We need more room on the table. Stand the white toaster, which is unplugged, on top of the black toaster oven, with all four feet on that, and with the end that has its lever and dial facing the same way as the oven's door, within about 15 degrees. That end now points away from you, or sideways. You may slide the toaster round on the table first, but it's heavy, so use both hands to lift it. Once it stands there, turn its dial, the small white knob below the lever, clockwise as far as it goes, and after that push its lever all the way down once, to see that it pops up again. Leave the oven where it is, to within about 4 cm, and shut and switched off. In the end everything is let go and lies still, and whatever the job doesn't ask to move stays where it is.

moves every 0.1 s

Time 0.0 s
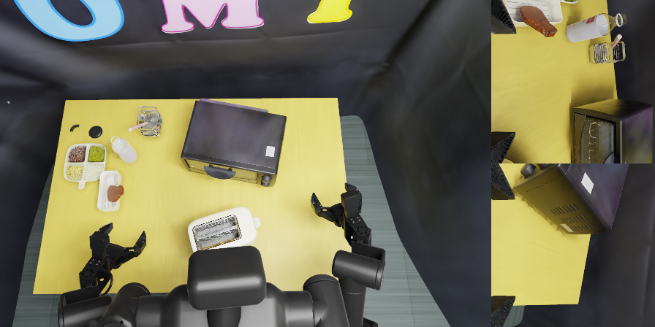C571 R571790331479558579596497528108e570779207 L407797300521561576597498475108e419755173

Re501499500
R501500500500499499500e506498500
R504500500499498497500e512495500
R507500501498497495500e519493501
R508500501498495494500e524490501
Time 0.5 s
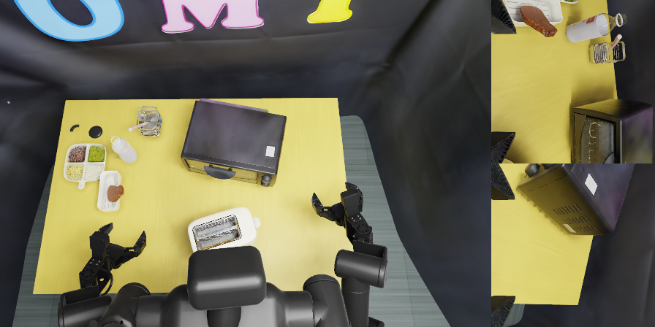C571 R572790331478560577595494532108e575777207 L407797300521561576597498475108e419755173

R509499501498494493500e529486500
R510499501498493492500e533482500
R510497503498493490500e537478503
R510497503497492490500e540474506
R509495504496490489500e542469509
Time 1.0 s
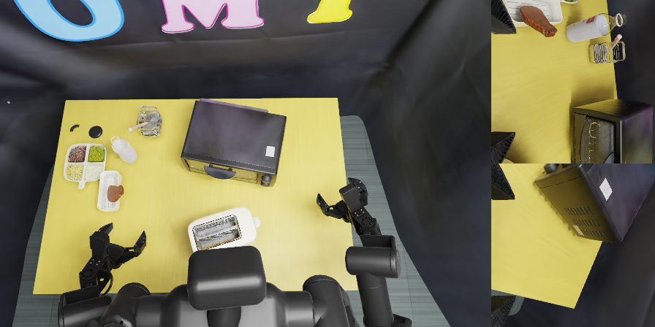C571 R575789332477566572588482545108e592766209 L407797300521561576597498475108e419755173

R510494506496490488500e543465513
R507492508497489488500e542460516
R504490508497489488500e540456519
R501490509496488488500e538452524
R496488510496487488500e534449530
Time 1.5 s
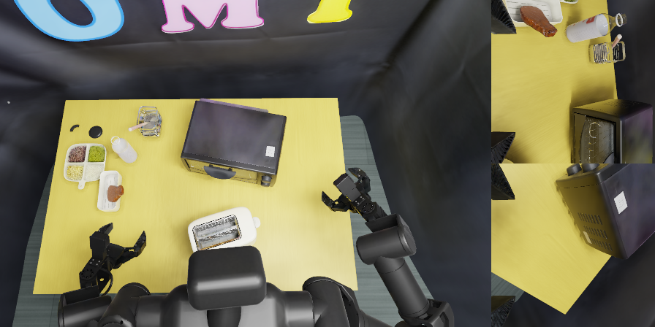C571 R576785336477575562572470562108e612746219 L407797300521561576597498475108e419755173

R492488511495487488500e530446535
R486487512495486489500e524444539
R481487513496485489500e517443543
R475489512496485489500e510443546
R468491510495485490500e503444550
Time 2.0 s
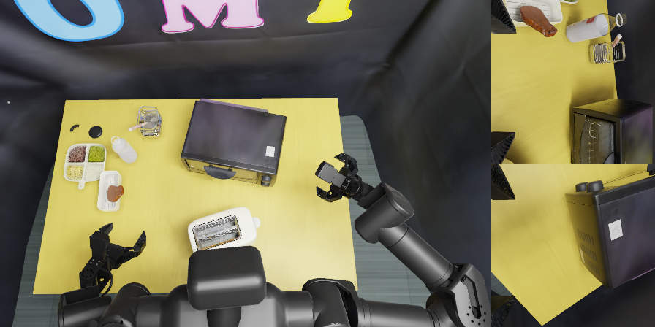C571 R566779341477583550548465580108e621719239 L407797300521561576597498475108e419755173

R461492508494485491500e495446553
R456495506494485491500e487450555
R451498503495485492500e480452554
R448500499495485493500e474456552
R445504493494485493500e468461551
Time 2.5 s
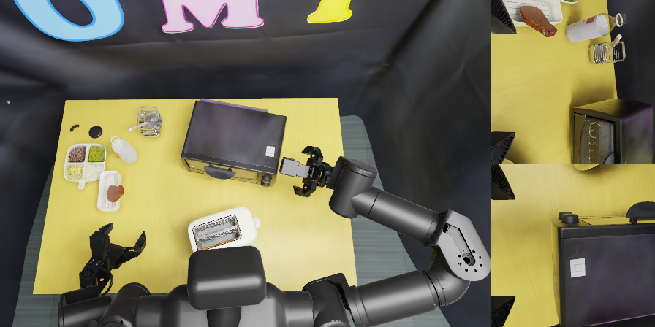C571 R542778341477591535522470593108e612695265 L407797300521561576597498475108e419755173

R442506489493485494500e462466550
R441508484493485495500e458471547
R441510480493486495500e455477543
R442513475493486496500e452481540
R444514471493487497500e451485535
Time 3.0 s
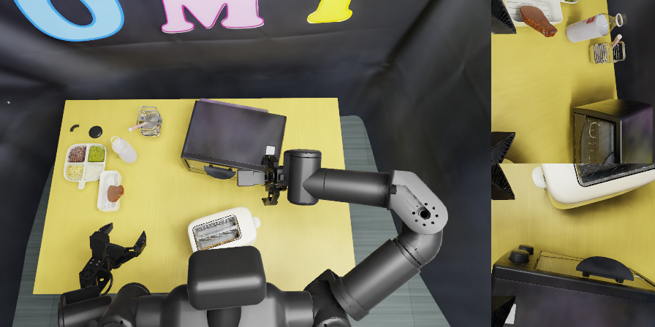C571 R513783331478596517497481598108e591682287 L407797300521561576597498475108e419755173

R449515467493488496500e452489530
R451514466494489497500e452493527
R455514464494490498500e455496522
R461513464494491498500e458498518
R466512466494492498500e461500515
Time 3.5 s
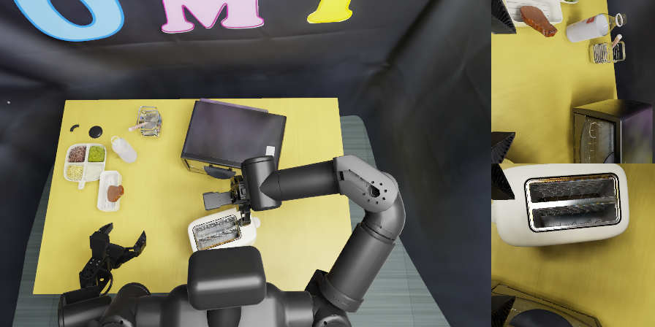C571 R494789315481598504481492598108e571679298 L407797300521561576597498475108e419755173

R470511469495493498500e465501512
R476509473496494499500e471502509
R481507477497495499500e477502506
R487505484498497499500e483501504
R491503490e489501502
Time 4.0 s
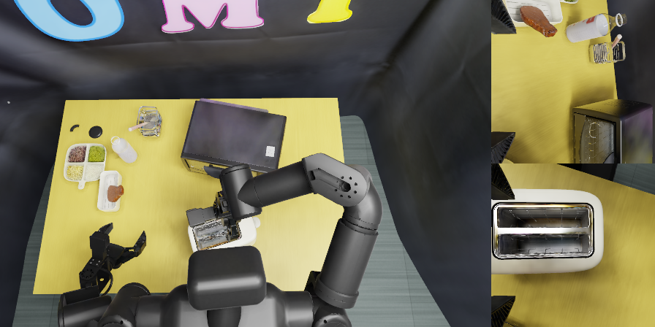C571 R483794302484599496472499596108e557680301 L407797300521561576597498475108e419755173

R496501496e496501501
R498500499
hold
hold
hold
R498504501500500500479
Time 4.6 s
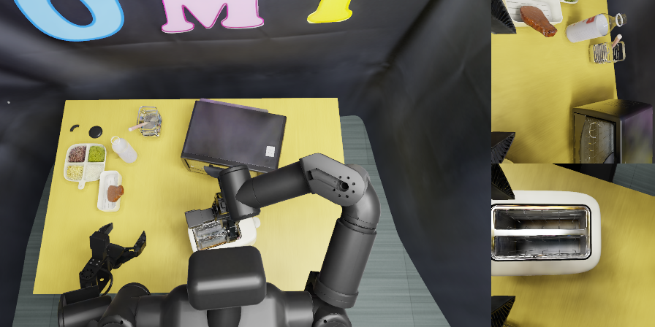C571 R482794301484599496472500596108e556680302 L407797300521561576597498475108e419755173

R497508502500500500480
R497517501500500500482
R497522499499500500491
R499518497e499521508
R499515499e500520508
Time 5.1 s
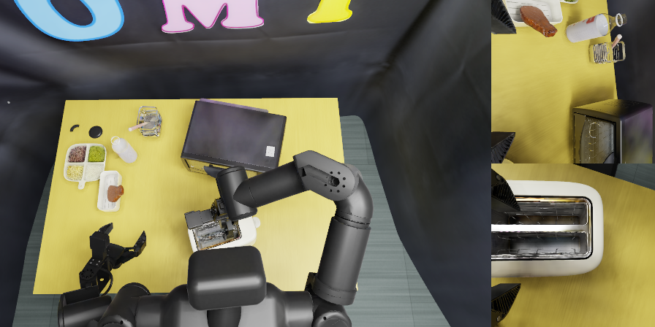C571 R481801301484599495471500596088e554686305 L407797300521561576597498475108e419755173

R497513498
R498512499
R499510499
R499507499
R499506499500500500490e502514504
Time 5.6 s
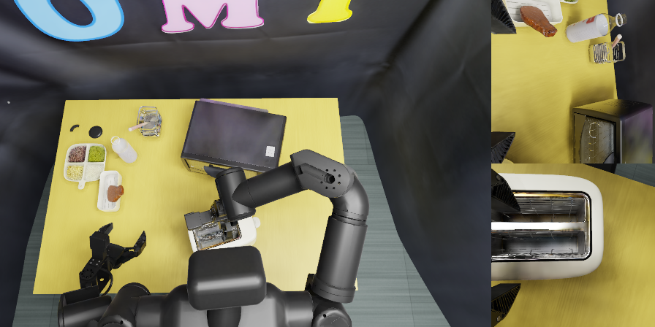C571 R480806301484599495471500596087e553691306 L407797300521561576597498475108e419755173

R499507499500500500490e503517504
R498507498500500500492
R498507499
R499505500
R500503500500500500460e503508501
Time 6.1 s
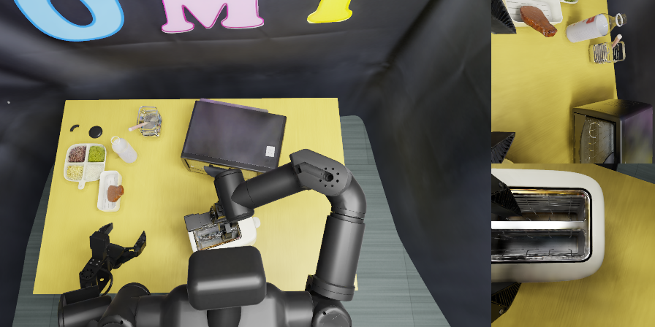C571 R479809301484599496471500596075e553696308 L407797300521561576597498475108e419755173

R500502500500500500460e504507501
R499500500499500501460
R499500500500500501460
R499500500500501501460
hold
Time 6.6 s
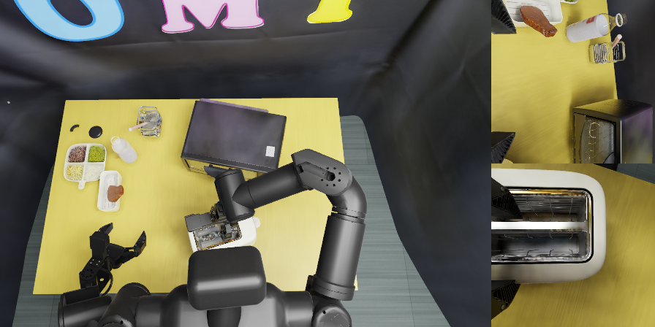C571 R480809301484599495471500596072e554697308 L407797300521561576597498475108e419755173

hold
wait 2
R502500502500508500490
R505499503500516500490
R508497504500520500490
R507496505500520500490
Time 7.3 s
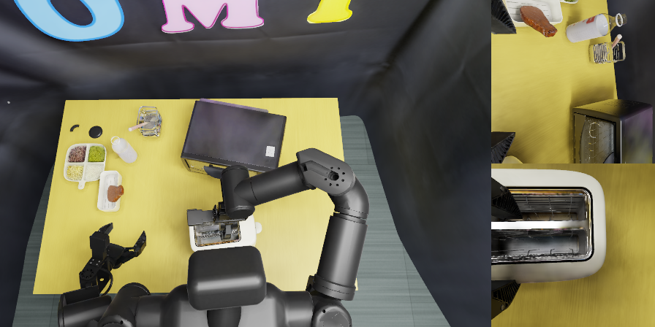C571 R481809301483599499490500599073e556699308 L407797300521561576597498475108e419755173

R507496504500519500490
R505498504500520501490
R507500503500520500490e512509499
R507501502500520500490e512510499
R505500500499519501490
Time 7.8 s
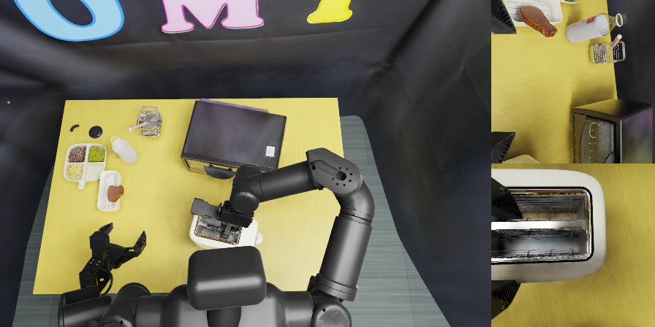C571 R485809303484599504525500597073e561702308 L407797300521561576597498475108e419755173

R505499501500519501490
R507500499500520500490
R507500499500520500490
R507499499500519500490
R507497498500519500490
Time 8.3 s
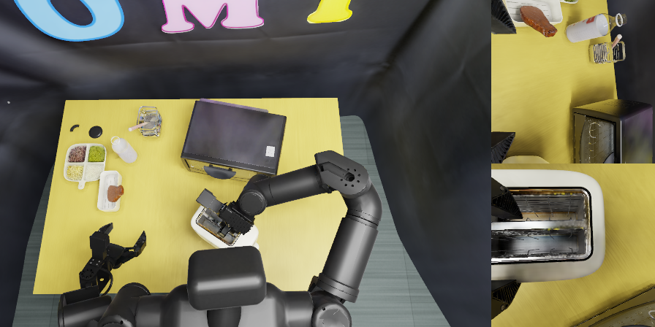C571 R488808303487599511561499580073e568705306 L407797300521561576597498475108e419755173

R506497497500520500490
R505498497500520501490
R505500496499519501490
R505500494499519501490
R504500494500519500490
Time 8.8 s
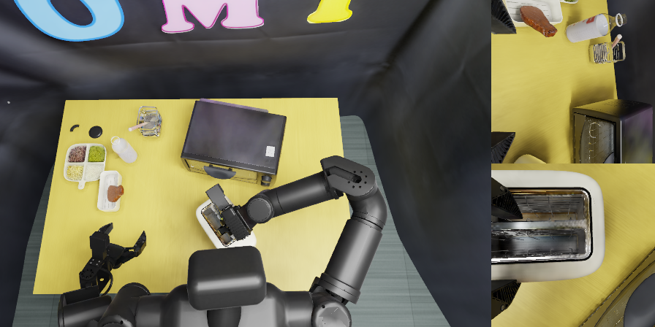C571 R491808302491599515585500553073e572710305 L407797300521561576597498475108e419755173

R504498495500519500490
R503496494499519500490
R503497494500520501490
R501497494500519501490
R500498493500519501490e491500503
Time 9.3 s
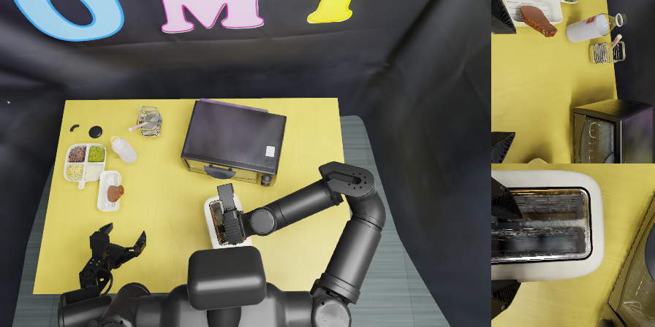C571 R494808300497599516598500519073e573716305 L407797300521561576597498475108e419755173

R499498493500519501490e486497505
R501496494501518500490
R500497493501518500490
R498498492500518501490e481503506
R496498495500510501490e486497504
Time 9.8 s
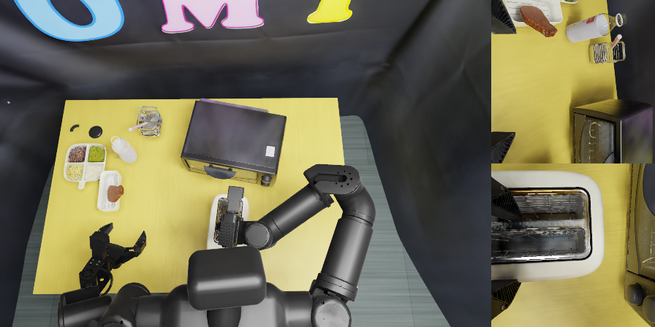C571 R494807297503599516599500485073e567718307 L407797300521561576597498475108e419755173

R498498498
R498499500
hold
R500500500500500500490
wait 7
R500500500500500500517 L512497501503506502500
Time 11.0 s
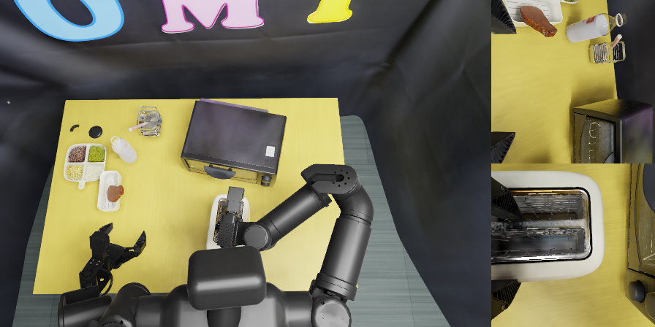C571 R494807297503599516599499484073e566717307 L408796301522561576596499473108e418754172

R500500500500500500517 L523495501507513505500
R499485498500500500516 L526499499507514504500e481469488
R499470495500500500508e500480501 L522503497505512503500e474470491
R498466495e501477500 L518504496503511503500
R505473498502499506493 L520503498505512504500
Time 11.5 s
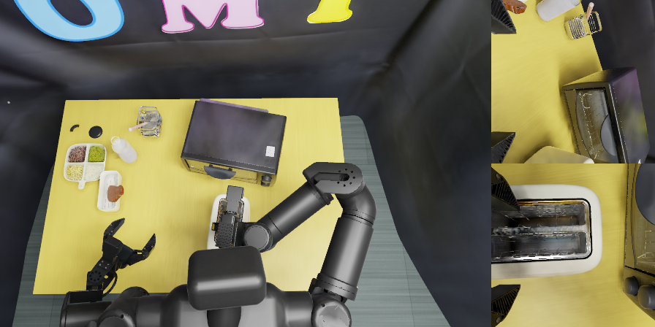C571 R494798295502599516599501485089e568711306 L419794301534554577588511454108e411744169

R512481499503498511493 L524502500507514505500e477485503
R519489499503497514464 L526505499507515505500e472486506
R522496498503497515467 L525508497507516505500
R524500498503498515460 L524509498507516504500
R523502497502498515460 L524509500508515505500
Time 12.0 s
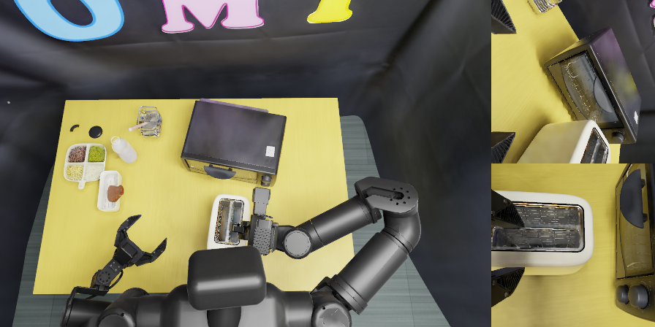C571 R500793296477595522596526491052e594709293 L429796301548548574573525436108e401741172

R522504497502499515460 L524509501508515505500
R520506498502499515460 L524510501508516505500
R519509497502499515474 L523511501508516505500
R518510500502499515488 L523512501508515505500
R516513500502499515500 L523514501508515505500
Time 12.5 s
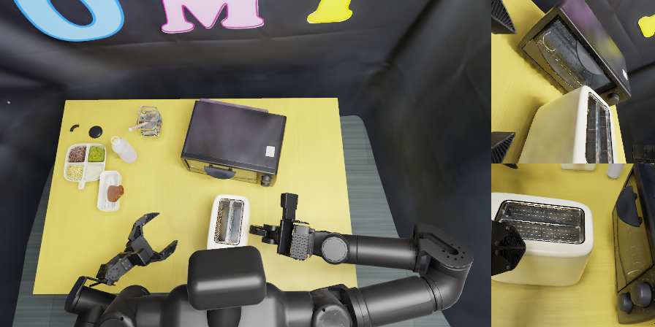C571 R508795295446581525583555500000e618715255 L442801302564543564547544423108e392747181

R515514501502500516500 L523514501508516505500
R513517498502499516500 L523515501508516505500
R512519498502499515500 L523516502509515505500
R510522498501499515500 L522518502509515505500
R508525497501498515500 L522519501508516505500
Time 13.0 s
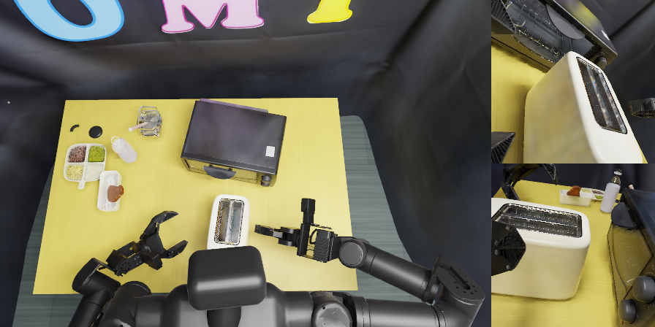C571 R511802296424559527562578508000e621720237 L454810302576541550520559422108e385754194

R507526496501498514500 L520518502507515505500
R505524495501498511500 L518516502507512504500
R503521495500498508500 L514513502506510503500
R501518495500498507500 L511511501504508502500
R500516496500499506500 L508509502503506502500
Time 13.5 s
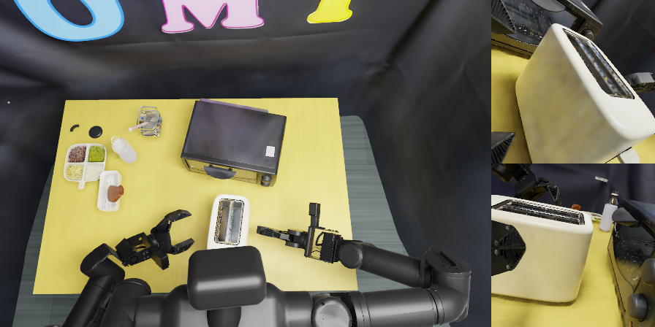C571 R513809296414543527547587512000e621720246 L460816302582541540503567426108e382760205

R500514495500499504500 L508507501503505502500
R500511495499499503500 L506506500502504501500
R501509496499499503500 L505505500502503501500
R501508497 L504505500502503501500
R500508497500499502500 L504503500501503501500
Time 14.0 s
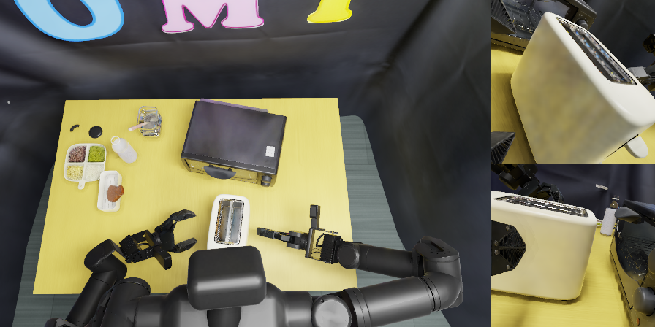C571 R512813296411536526541590514000e619722253 L464820302583542536496570428108e383763209

R500507497500499503500 L504504500501503501500
R501508497 L504504500
R501506497 L502503500
R500503498
R500502498
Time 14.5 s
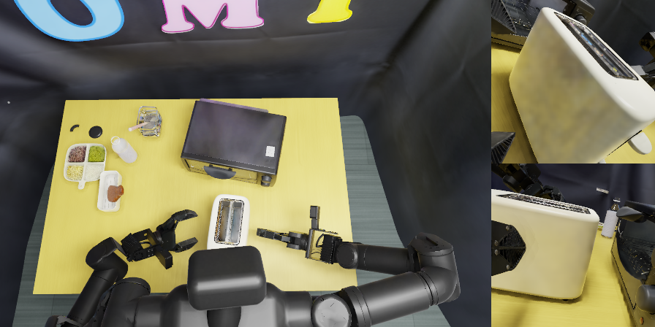C571 R512815295410535525539591514000e618723257 L464821302584542535494570429108e383764211

hold
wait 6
R492500499500502501500 L514500499501502500500
R482500499500503501500 L528499497501503500500
R477498496 L531496496
R479496498 L525495496
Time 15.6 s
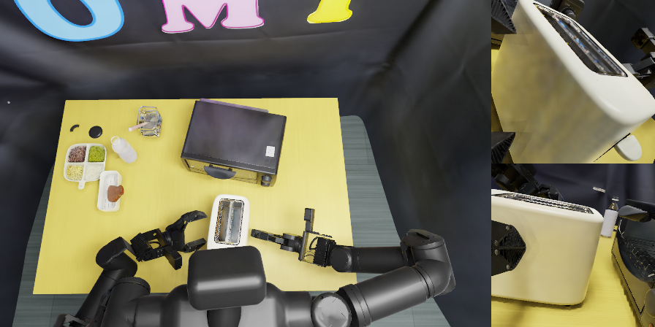C571 R507816294410535528539591513000e616725260 L473821301584542533492571430108e386767211

R486495500 L515494496
R491493499 L509493496
R490490498 L508490495
R489487498 L510487494
R487484498 L512484493
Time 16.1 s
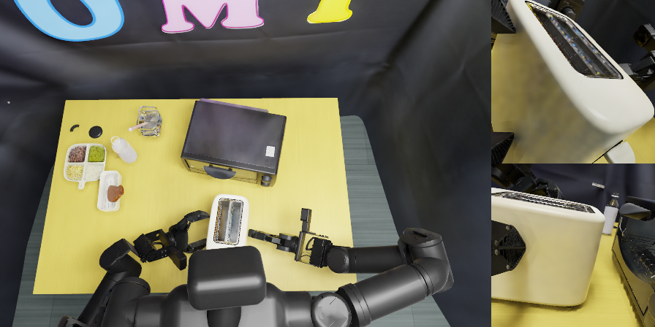C571 R505816295412537529542590511000e616725261 L475820301582545534491570429109e387767209

R486481499501498503500 L514482493500502497500
R485476499502498503500 L515477493501503497500
R485472499502498504500 L516472492501503496500
R484460499502498504500 L515460492501503495500
R483451499502497504500 L514451492501504495500
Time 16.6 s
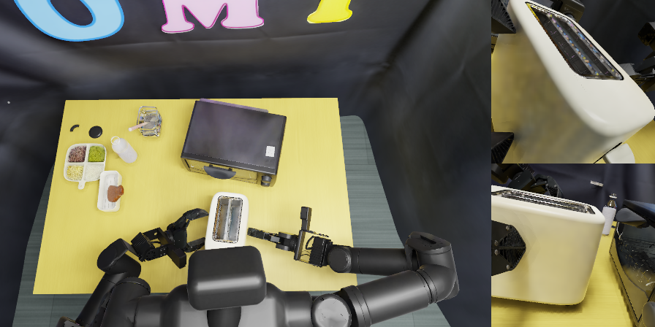C571 R505811295413539529543590510000e617723257 L474815302581548534490568428109e386765207

R481439501502497505500 L513440494503504494500
R481434502502498505500 L513435495503504494500
R481429503503498505500 L512432495502505495500
R482429502504498505500 L512431495502505495500
R483429502504497505500 L512432496503505495500
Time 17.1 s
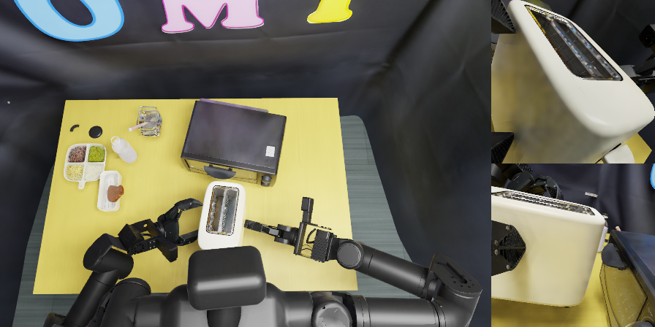C571 R502789298413539530543590509000e621720239 L471792305581547534491568427109e382761207

R484431502503497505500 L511433495503506495500
R484432503504497504500 L510434498503506495500
R485434505504498503500 L510435499503506496500
R484439510503498503500 L508440505503507497500
R484444515503498503500 L507443511504507497500
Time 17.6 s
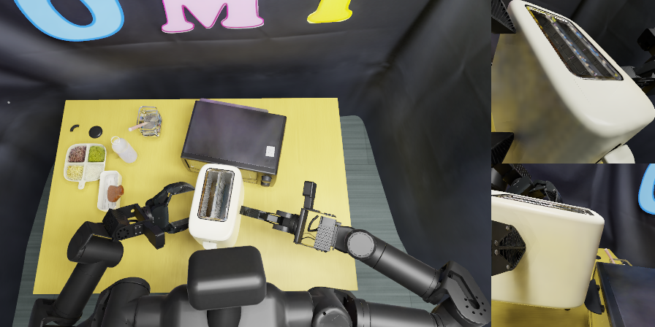C571 R499762304413537532541591508000e621719233 L469767312583545533492568427109e377760217

R487463507504497502500 L510462503504507498500
R491482498504497502500 L512480491503506498500
R493493492501497502500 L513491484501506497500
R493493492501497502500 L513492484500506497500
R493493492 L513492485501505497500
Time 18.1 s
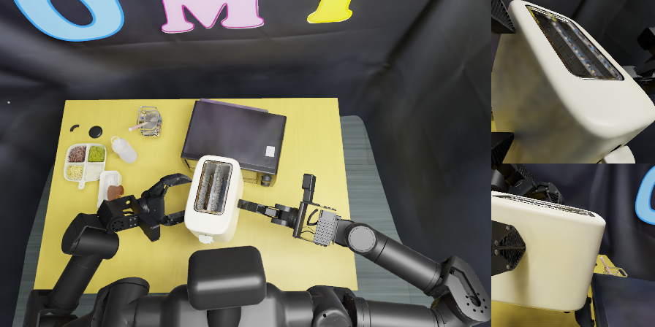C571 R497755307412536532541591510000e622718237 L467760316583545533491569429109e375759223

R494493493 L513491486501505498500
R494493493 L513491486501505498500
R494493493 L514491486502505498500
R494493494 L514491486502505497500
R494493494 L514491486501505497500
R494493494 L513491485501505497500
R494493494 L513491485501505497500
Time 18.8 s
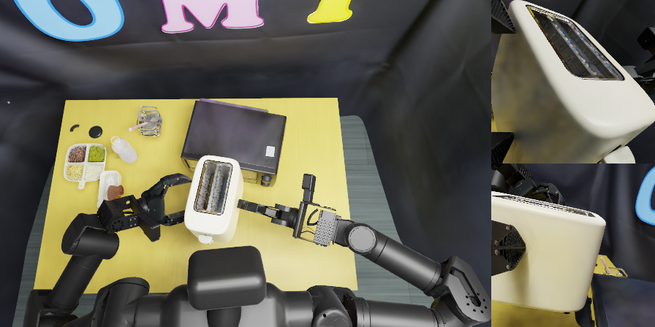C571 R497755307412536532541591511000e621717238 L467760316583545533491569429109e375759225

R493494506 L513492498501505498500
R491495519 L513492511502505498500
R490496528 L513493520502505498500
R490497529 L514494521501506497500
R490497528 L514493520501506497500
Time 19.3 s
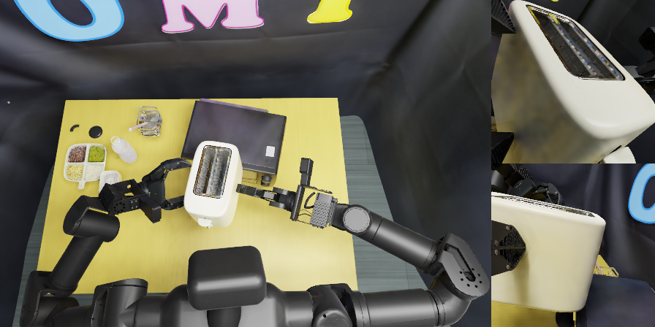C571 R496756319412535532540591510000e620713249 L466761328582545534491569429109e373758235

R489496528 L515492520501506497500
R488496529 L515492521502506497500
R488495528 L516492520502506497500
R488495527501498502500 L516492521502506497500
R487495528501497502500 L516492522502506497500
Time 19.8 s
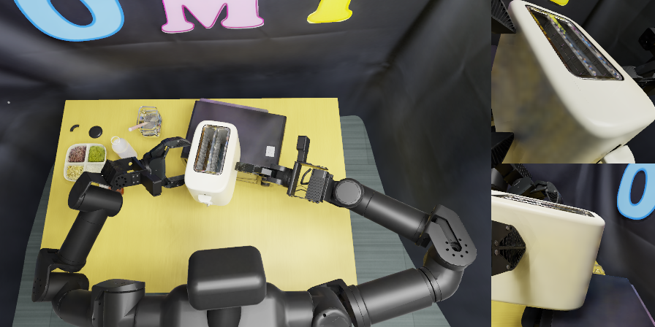C571 R495758337413535533541591510000e615708265 L465762345582546533490569428109e377760251

R486494527501497502500 L516492521502506497500
R486494527501497502500 L516492522502506497500
R485493528501496502500 L517492524502506497500
R484492527502496502500 L517492523502505497500
R483491527502497502500 L517492524503505497500
